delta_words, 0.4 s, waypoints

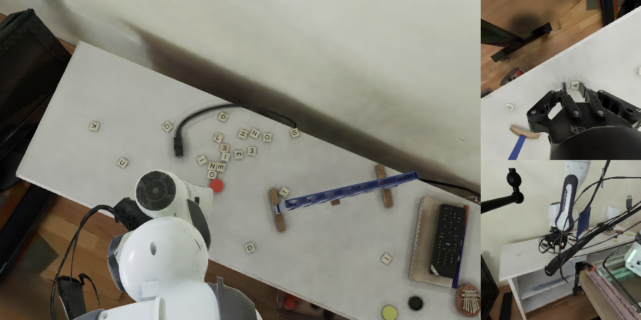R -143 1248 65, 1 100 -2, -63 2 77, 38. Camera 1266, 0 99 14, 100 0 0

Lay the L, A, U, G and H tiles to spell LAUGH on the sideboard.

R left 2 down 5 away 5 tipaway 1 open 1
